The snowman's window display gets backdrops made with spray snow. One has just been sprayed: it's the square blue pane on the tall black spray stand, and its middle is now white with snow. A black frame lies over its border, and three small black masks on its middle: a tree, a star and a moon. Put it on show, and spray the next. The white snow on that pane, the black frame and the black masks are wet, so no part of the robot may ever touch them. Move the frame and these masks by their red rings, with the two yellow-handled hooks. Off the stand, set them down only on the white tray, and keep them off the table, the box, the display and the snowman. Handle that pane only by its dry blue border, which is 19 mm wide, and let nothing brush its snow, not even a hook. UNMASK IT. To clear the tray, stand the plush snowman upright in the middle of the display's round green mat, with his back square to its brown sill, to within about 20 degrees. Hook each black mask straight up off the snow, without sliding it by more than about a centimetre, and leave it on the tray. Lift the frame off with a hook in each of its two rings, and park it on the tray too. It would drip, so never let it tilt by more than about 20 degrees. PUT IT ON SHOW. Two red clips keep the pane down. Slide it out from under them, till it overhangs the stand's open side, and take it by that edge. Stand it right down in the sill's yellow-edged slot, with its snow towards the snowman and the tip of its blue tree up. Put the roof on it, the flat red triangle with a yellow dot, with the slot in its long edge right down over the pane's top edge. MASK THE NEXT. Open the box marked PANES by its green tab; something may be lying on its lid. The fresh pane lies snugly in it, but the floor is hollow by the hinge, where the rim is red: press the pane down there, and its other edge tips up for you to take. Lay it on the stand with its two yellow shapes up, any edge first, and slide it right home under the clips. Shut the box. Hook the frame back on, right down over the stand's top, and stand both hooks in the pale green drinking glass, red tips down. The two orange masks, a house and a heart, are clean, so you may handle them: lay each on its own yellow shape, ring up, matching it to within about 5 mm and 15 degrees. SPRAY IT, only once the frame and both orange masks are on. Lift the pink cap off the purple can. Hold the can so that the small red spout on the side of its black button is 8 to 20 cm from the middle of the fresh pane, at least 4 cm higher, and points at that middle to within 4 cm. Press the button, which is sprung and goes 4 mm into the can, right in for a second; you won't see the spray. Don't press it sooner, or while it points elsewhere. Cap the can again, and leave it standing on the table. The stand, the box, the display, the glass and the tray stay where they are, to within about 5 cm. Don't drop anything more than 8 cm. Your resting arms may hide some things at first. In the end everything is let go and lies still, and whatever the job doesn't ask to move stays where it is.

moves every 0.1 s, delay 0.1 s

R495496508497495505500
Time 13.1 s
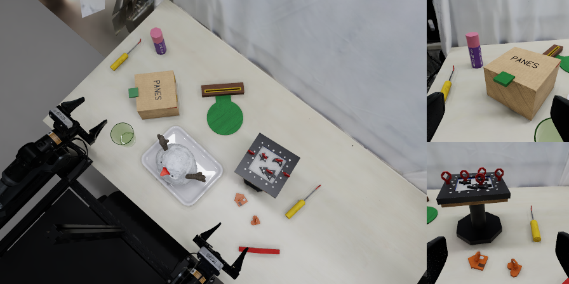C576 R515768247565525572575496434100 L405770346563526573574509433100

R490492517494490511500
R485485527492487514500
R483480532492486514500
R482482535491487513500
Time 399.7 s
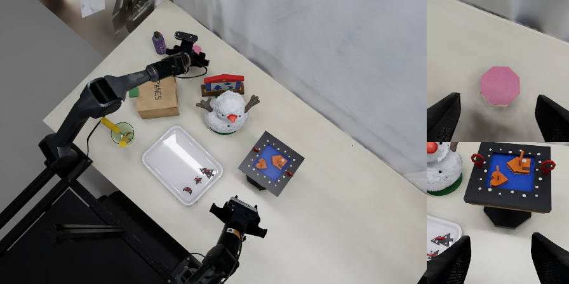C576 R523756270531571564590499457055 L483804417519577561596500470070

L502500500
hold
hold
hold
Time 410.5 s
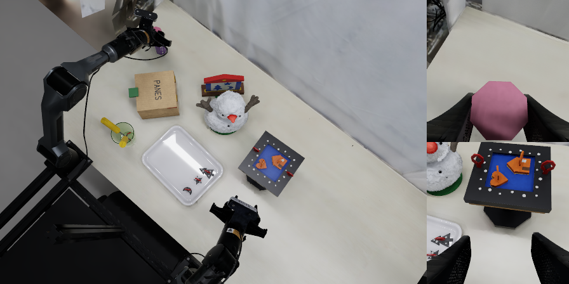C576 R523756270531571564590499457055 L450790429521577560595499468042

L500503499
L500503499
L501502499
hold
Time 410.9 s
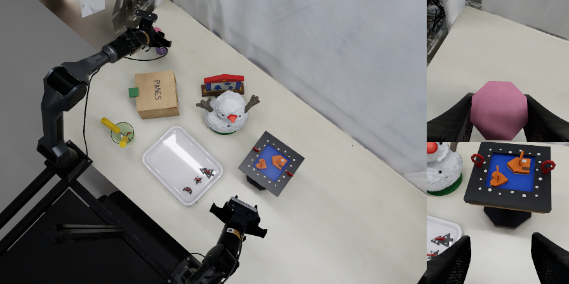C576 R523756270531571564590499457055 L450791429521577560594500467042

hold
hold
L499500500500500500529
L499500500499500500529
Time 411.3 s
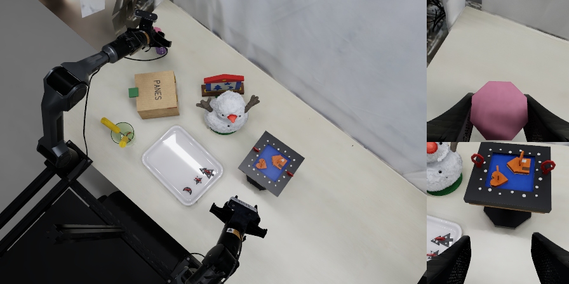C576 R523756270531571564590499457055 L450791429521577561594499467054

L500500499499500500516
hold
L498493491
L495487484
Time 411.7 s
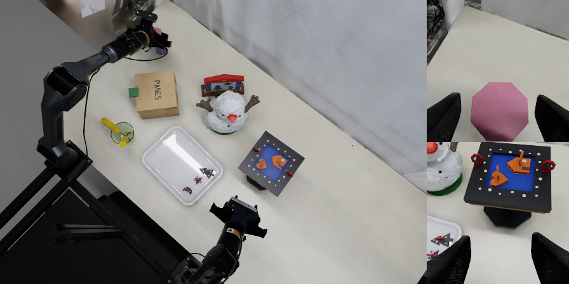C576 R523756270531571564590499457055 L450791429522577560594499467070

L491481478
L492477475
L491478472
L490481472
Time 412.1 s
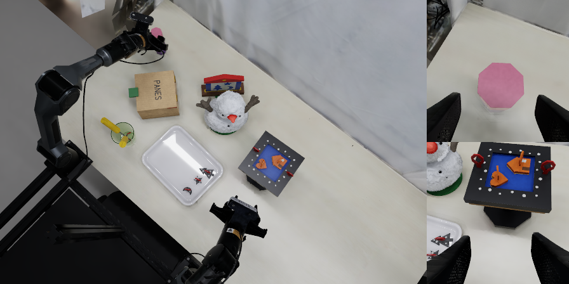C576 R523756270531571564590499457055 L447785422522577560594499467070

L491485476
L492488479
L493490482
L494492484
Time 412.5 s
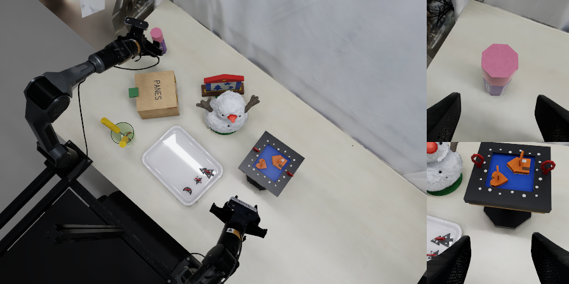C576 R523756270531571564590499457055 L445782415522577560594499467070

L495493486
L496494488
L496494489
L496494490
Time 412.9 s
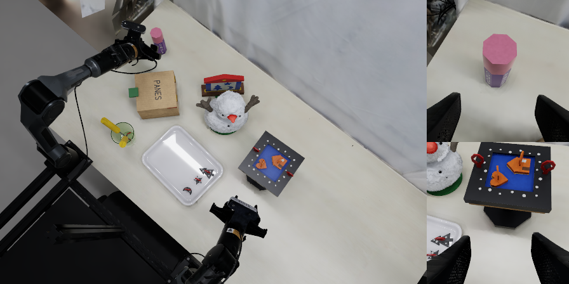C576 R523756270531571564590499457055 L443781411522577560594499467070

L496494490
L496494491
L497495493
L498496496
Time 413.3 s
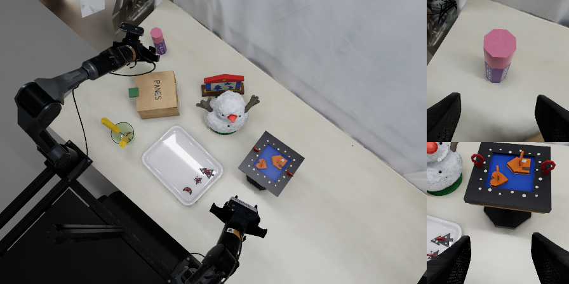C576 R523756270531571564590499457055 L442779409522577560594499467070

L499497497
L499497498
L499497498
L499497498
L500498498
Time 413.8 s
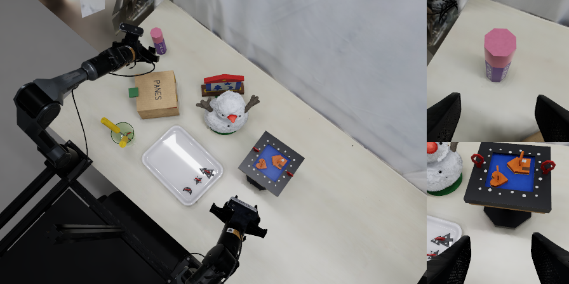C576 R523756270531571564590499457055 L442779409522577560595499467070

hold
hold
hold
hold
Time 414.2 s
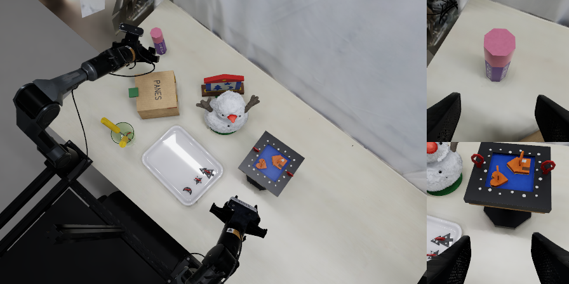C576 R523756270531571564590499457055 L442779408521577560595499467070

hold
hold
hold
hold
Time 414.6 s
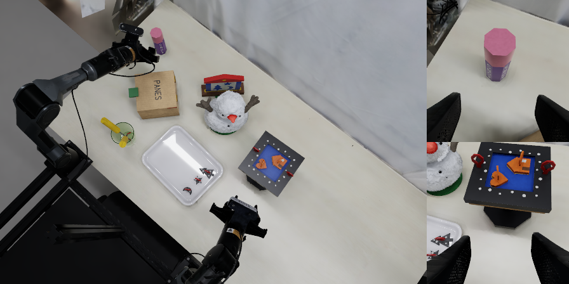C576 R523756270531571564590499457055 L442779408521577560595499467070

hold
hold
hold
hold
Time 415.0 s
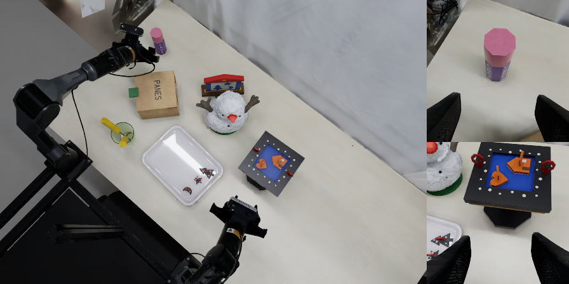C576 R523756270531571564590499457055 L442779408521577560595499467070

hold
hold
hold
hold
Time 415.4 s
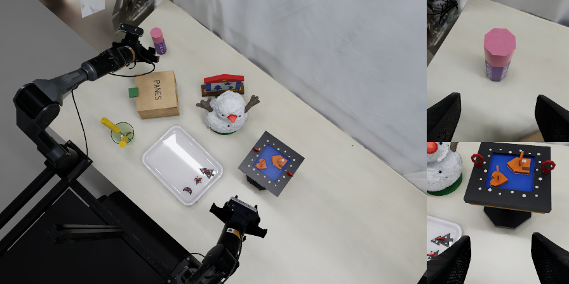C576 R523756270531571564590499457055 L442779408521577560595499467070

done
